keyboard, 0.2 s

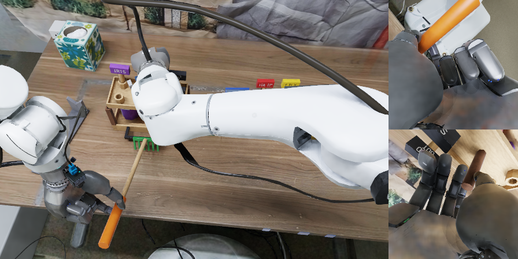R -135 592 543, -48 84 26, 5 -27 96, 19, tips -74 148 233, -75 178 230, -92 134 186, -105 129 162, -108 128 139. L -166 629 198, 73 53 -43, -66 72 -24, 17, tips -69 147 217, -68 177 218, -36 153 135, -15 153 131, 1 157 123. Camera 786, 0 84 54, 100 0 0

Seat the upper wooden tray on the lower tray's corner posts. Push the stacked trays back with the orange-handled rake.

R> a1 f3 w3 k1 l1 x19 L> x17
